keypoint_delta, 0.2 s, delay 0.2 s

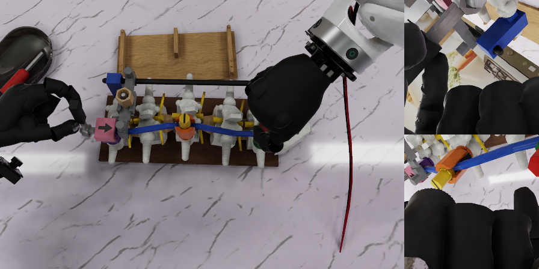R 91 536 223, 0 100 0, 88 0 47, 29, tips -18 -121 209, -9 -157 201, -24 -125 103, -9 -127 94, 10 -120 89. L -207 548 242, 98 15 -9, 9 1 100, 11, tips 3 150 190, 4 160 183, -15 136 94, 0 135 82, 16 127 79. Camera 700, -2 93 36, 100 2 0

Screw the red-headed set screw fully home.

R500500500504500502496500498t500500500l500500500 L499497488497506495499512519t500500500i500500500
